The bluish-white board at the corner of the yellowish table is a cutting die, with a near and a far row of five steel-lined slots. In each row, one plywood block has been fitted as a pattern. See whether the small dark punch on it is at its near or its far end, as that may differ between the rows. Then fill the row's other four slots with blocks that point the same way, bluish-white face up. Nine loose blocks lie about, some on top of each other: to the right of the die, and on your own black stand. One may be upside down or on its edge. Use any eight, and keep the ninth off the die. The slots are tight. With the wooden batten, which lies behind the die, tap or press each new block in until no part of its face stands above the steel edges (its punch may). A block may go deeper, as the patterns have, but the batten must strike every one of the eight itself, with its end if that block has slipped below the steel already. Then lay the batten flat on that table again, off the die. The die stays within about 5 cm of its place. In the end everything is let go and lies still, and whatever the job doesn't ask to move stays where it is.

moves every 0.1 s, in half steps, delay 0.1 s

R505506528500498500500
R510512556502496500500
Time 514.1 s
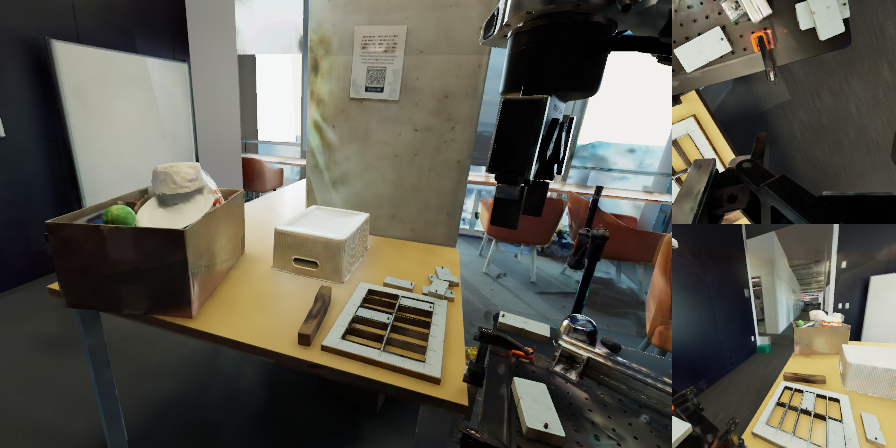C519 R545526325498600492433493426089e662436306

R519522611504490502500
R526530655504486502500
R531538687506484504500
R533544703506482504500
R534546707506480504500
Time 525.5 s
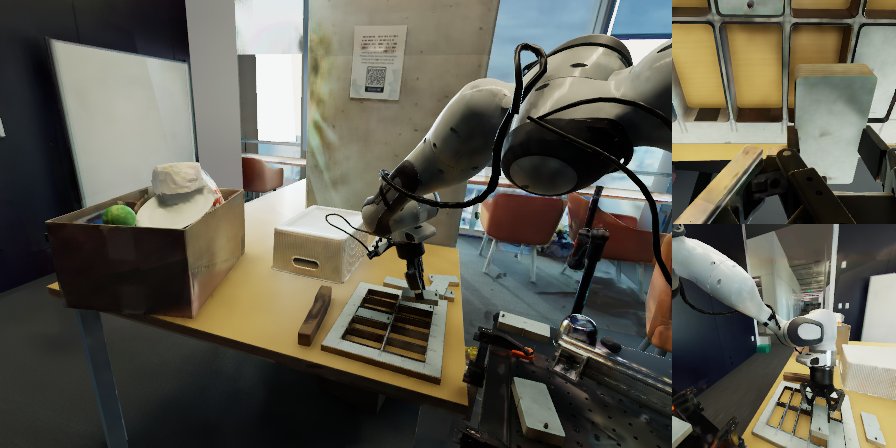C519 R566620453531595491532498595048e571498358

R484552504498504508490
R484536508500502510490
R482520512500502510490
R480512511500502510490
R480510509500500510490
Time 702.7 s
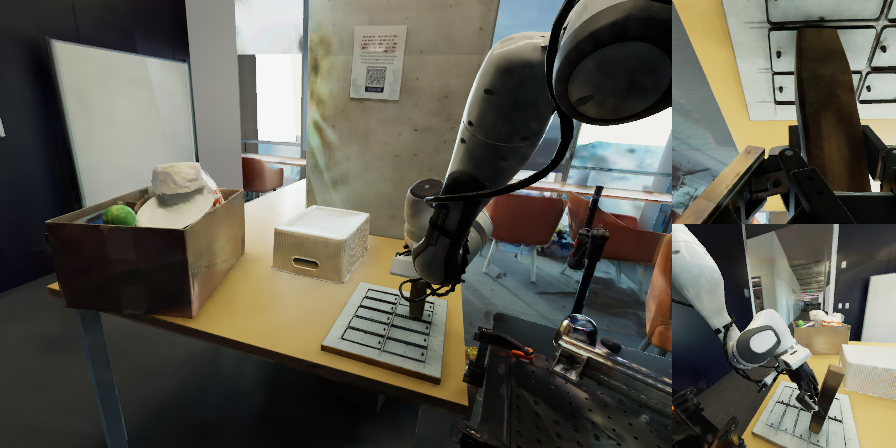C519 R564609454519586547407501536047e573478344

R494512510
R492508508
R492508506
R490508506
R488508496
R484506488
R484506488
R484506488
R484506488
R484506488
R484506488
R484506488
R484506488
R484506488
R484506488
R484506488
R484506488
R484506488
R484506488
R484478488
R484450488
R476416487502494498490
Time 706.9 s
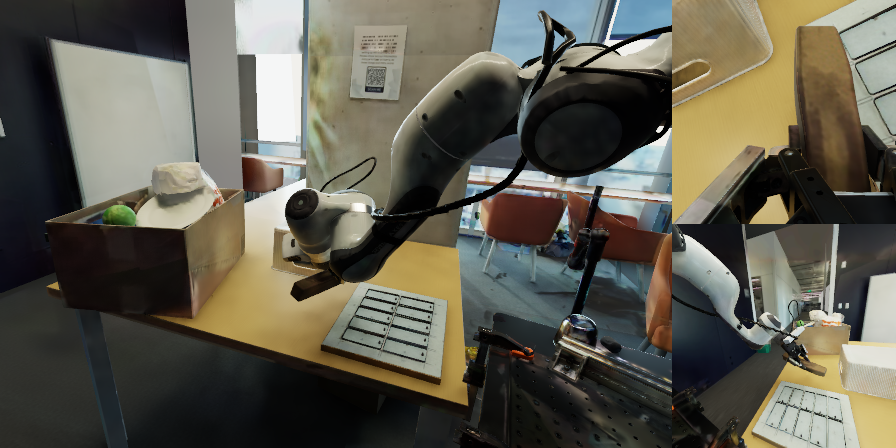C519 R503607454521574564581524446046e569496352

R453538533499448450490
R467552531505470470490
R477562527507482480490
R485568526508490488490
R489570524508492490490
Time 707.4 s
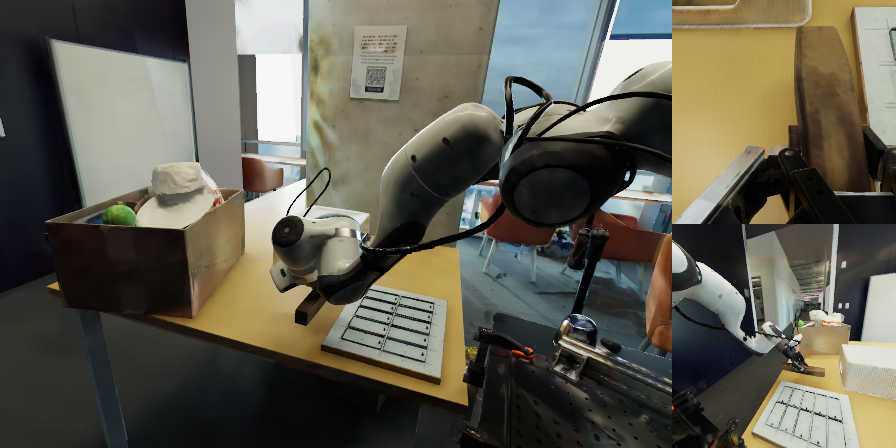C519 R496620456520572567595502469046e569512356

R489552522508494492490
R487534520506496494490
R488516518506496494490
R488504516506496494490
R490498514506498494490
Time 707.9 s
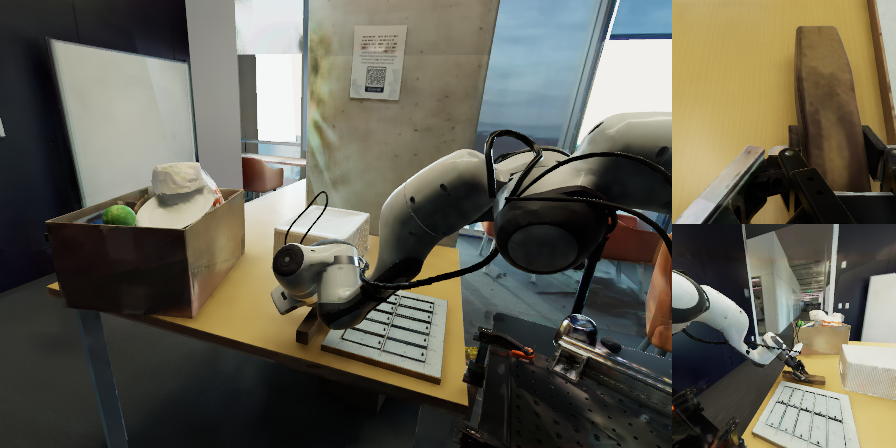C519 R496633457520571568596502471046e571526358

R492498512504498494490
R492498512504498494490
R492502510504496494490
R494502510502496496490
R494502508502496496490
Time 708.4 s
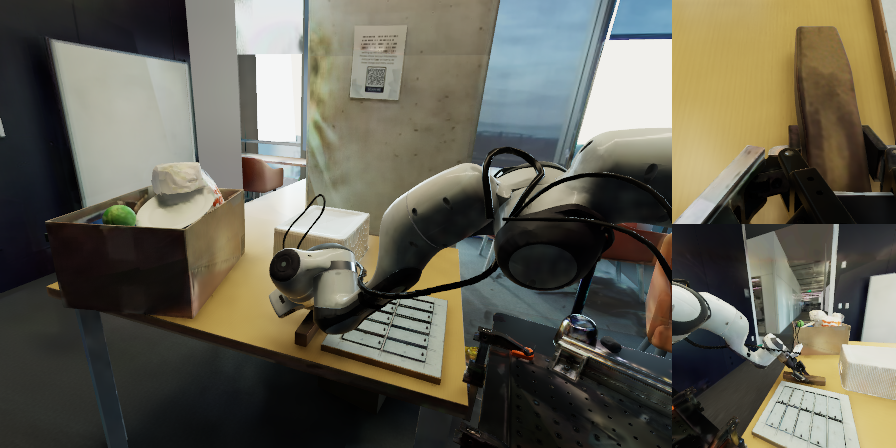C519 R496635458521570568595501470047e572532359

R496502508
R496500508
R496500508
R496500508
R496500508
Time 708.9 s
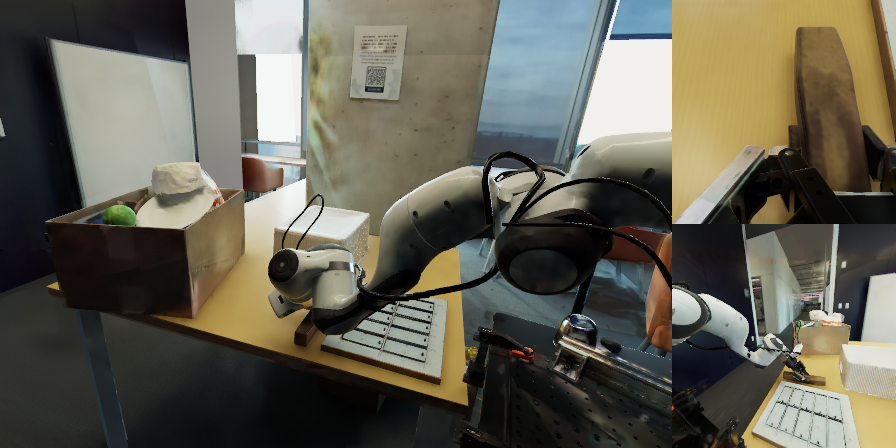C519 R496635458521570569595500470047e573533359

R496500506
R498500506
R498500506
R500500506
R500500504
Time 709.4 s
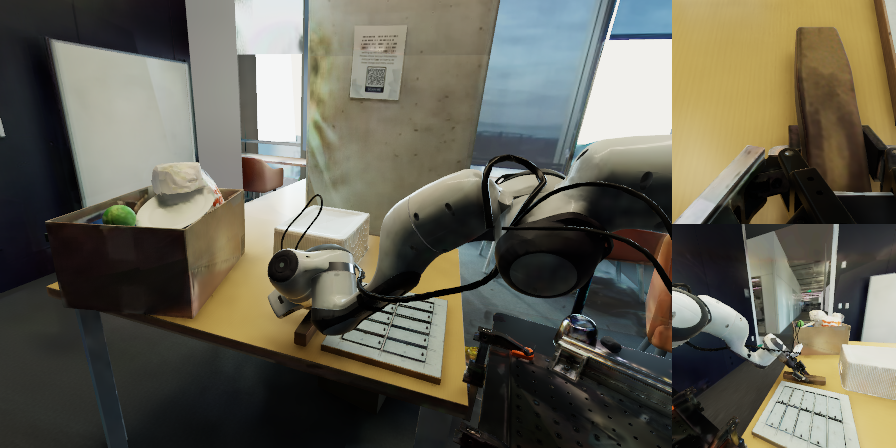C519 R495635458521569569596500471047e573534359

R500500504
R500500504
R500500504
R500500504
hold
hold
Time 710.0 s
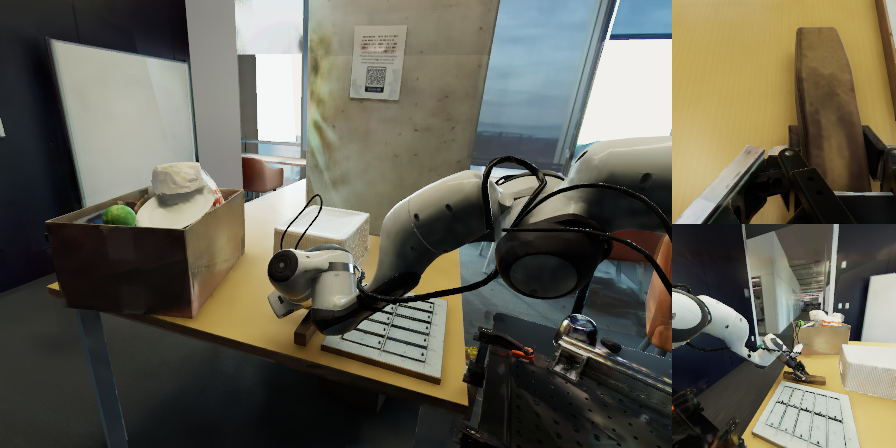C519 R495635458521569569596500471047e573535359

hold
R502500504502498500529
R502500504502498500529
R502500504502498500529
R500498502502498500522
R498492502502500498513
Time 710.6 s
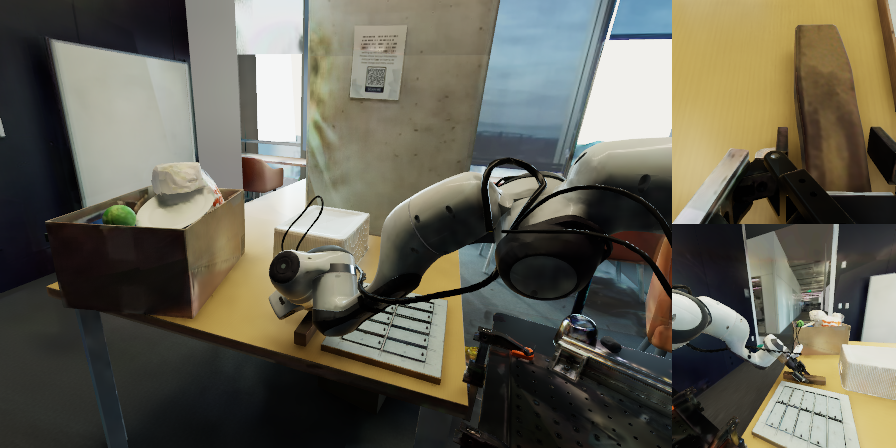C519 R495636459520570569596500472071e573535359

R496490500
R496490498
R500492498e496494496
R502496496
R504498496
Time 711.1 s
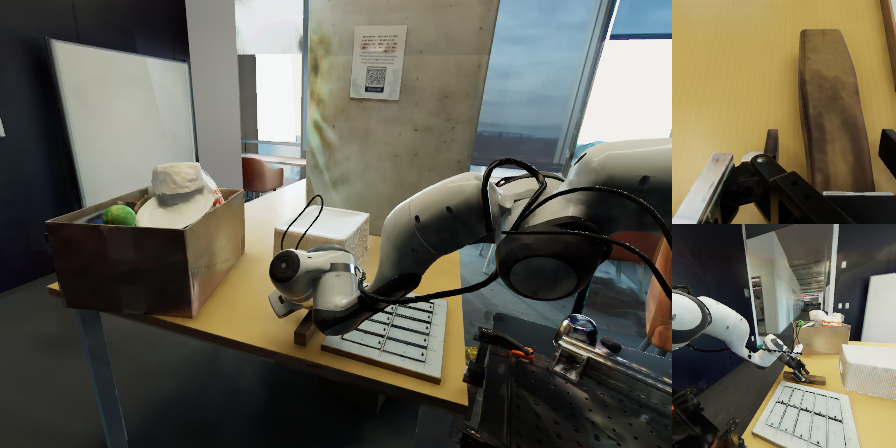C519 R495635459520569570596501472075e573536359

R504500496
R504502498
R502500500
R502482500
R500462500
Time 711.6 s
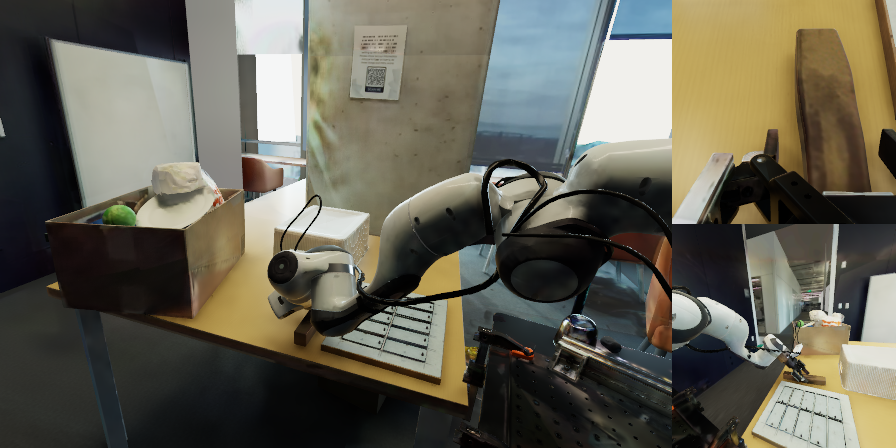C519 R495635459521569570596499472075e573534359

R500426500
R502394496
R504370494
R510358488
R514374482
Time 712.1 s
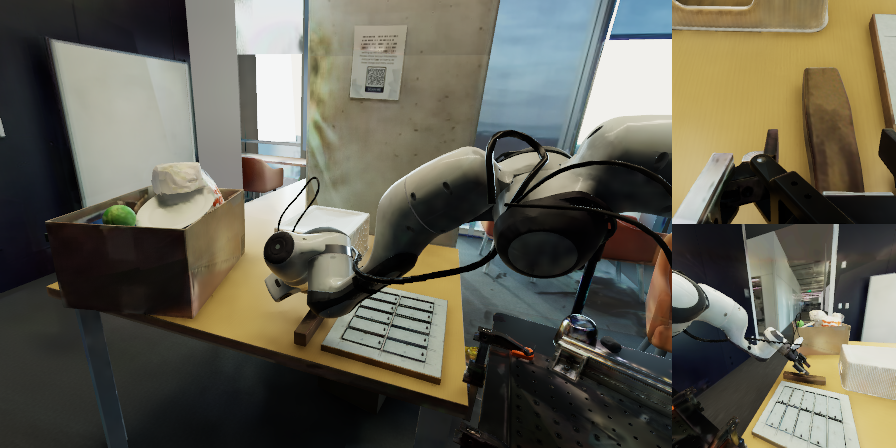C519 R493618461521567571596500471075e570523358

R519394478494498500500
R521436477494496500500
R521470479496496500500
R519492480496494500500
R514502482498494500500
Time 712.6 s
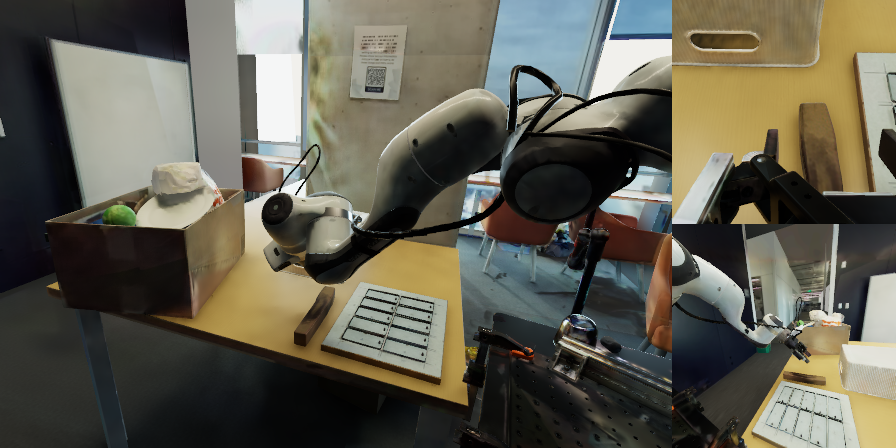C519 R493605461522568570595500470075e568508356

R510500484
R506496486
R510496486
R518504488
R524516491
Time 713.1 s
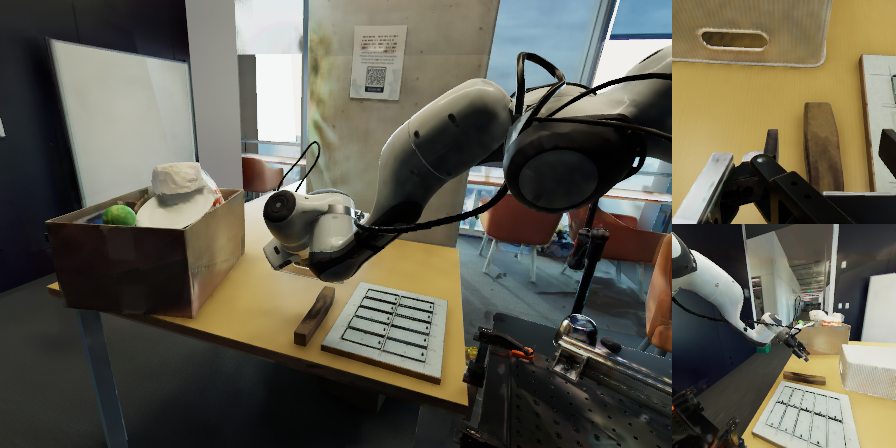C519 R492602459519568571596501474075e568504355

R524524493
R516522496
R508514498
R498504502
R494500504
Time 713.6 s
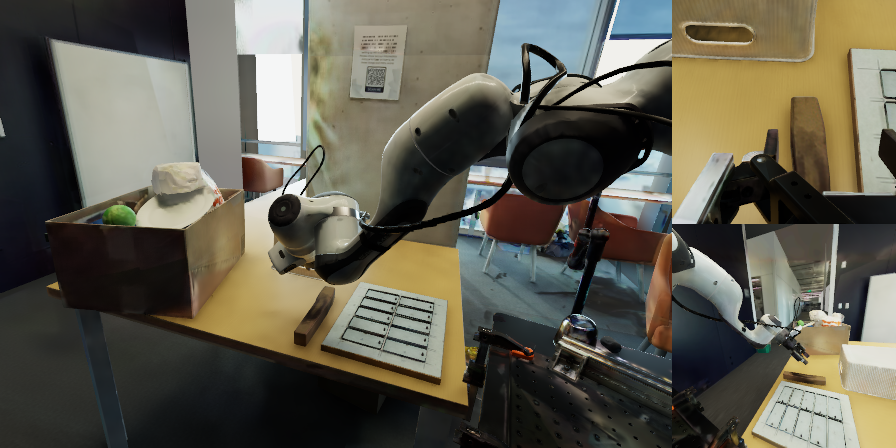C519 R496605458521569570596499472075e568502354

R494498504
R494498506
R494498506
R496498506
R498500504
R498502504
hold
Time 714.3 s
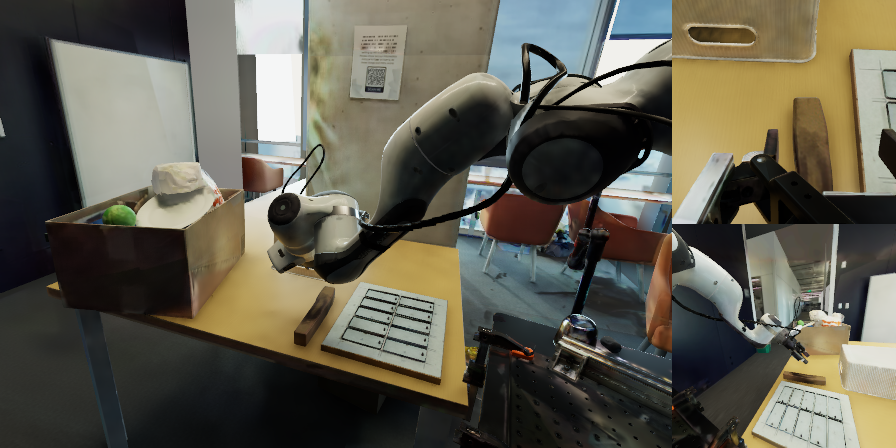C519 R495604458520569570596500472075e568502354

hold
hold
R500504500
R502504500
hold
hold
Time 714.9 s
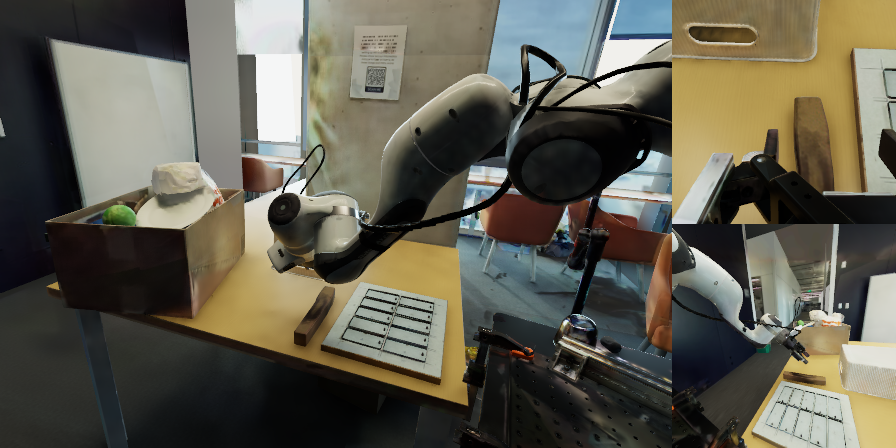C519 R495605458520569570596500472075e569503355

hold
hold
hold
hold
hold
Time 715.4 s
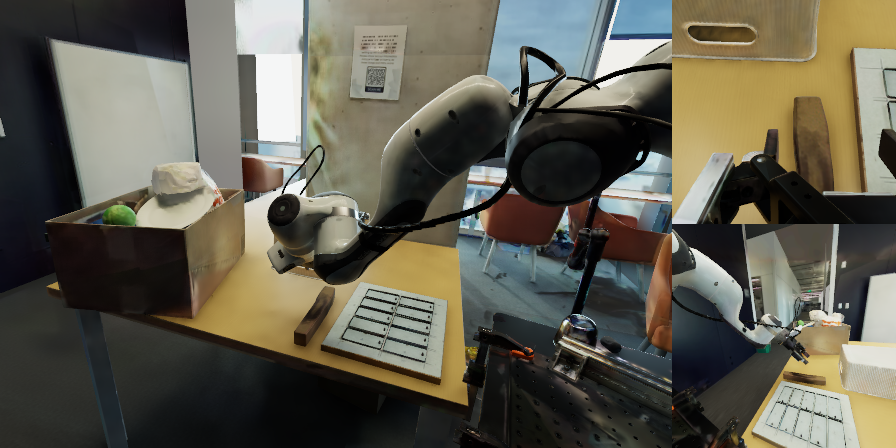C519 R495605458520569570596500472075e569503355

hold
hold
hold
hold
hold
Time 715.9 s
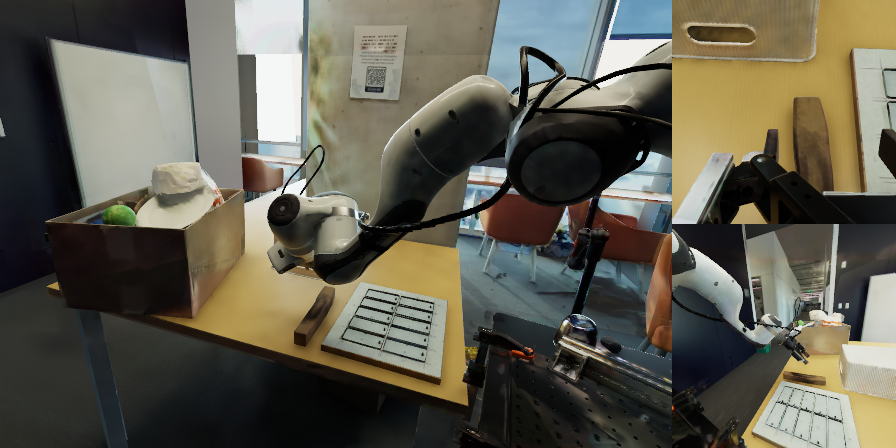C519 R495605458520569570596500472075e569503355

hold
hold
hold
hold
hold
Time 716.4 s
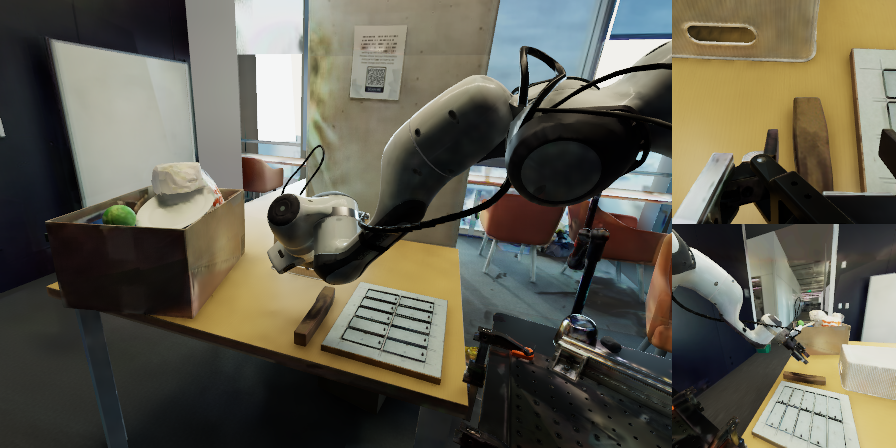C519 R495605459520569570596500472075e569503355

done
